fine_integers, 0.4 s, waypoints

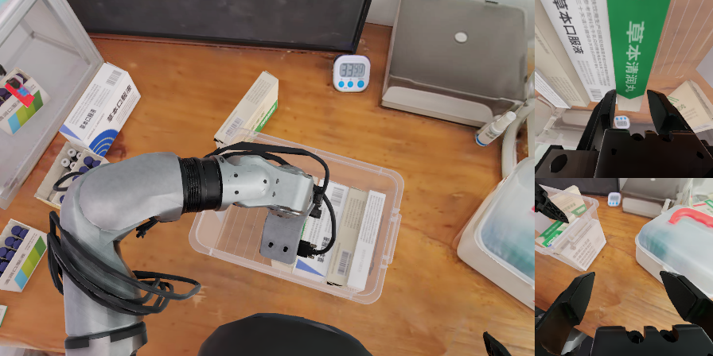R 172 -269 190, 72 36 -59, 40 -92 -8, 82. L 303 27 103, 27 -8 -96, 7 100 -7, 40. Camera 111 31 722, 32 8 -94, 23 -97 0
17188,-26919,18963,-25561,-4746,-12604,8180,30276,2714,10321,858,28641,-1121,3970

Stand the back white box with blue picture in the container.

17184,-26926,18971,-25570,-4753,-12603,8180,30913,5967,18590,1103,28131,-1215,6629
